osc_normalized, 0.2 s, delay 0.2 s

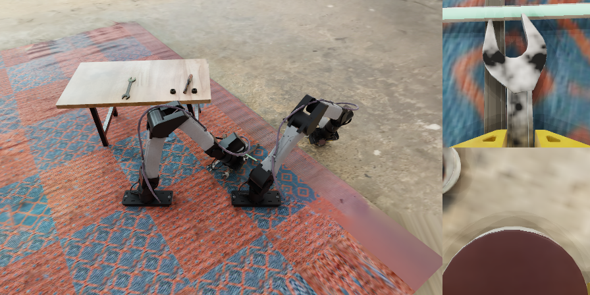R 356 -565 15, 38 9 -92, 23 -97 0, 69. L 196 -155 19, 46 -42 -78, -68 -73 -1, 12. Camera -741 -84 990, 73 0 -68, 0 -100 0

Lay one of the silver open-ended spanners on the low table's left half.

[-0.005, -0.046, 0.144, -0.038, -0.027, -0.018, -0.69, 0.024, 0.130, 0.315, -0.018, -0.030, 0.081, 1.00]
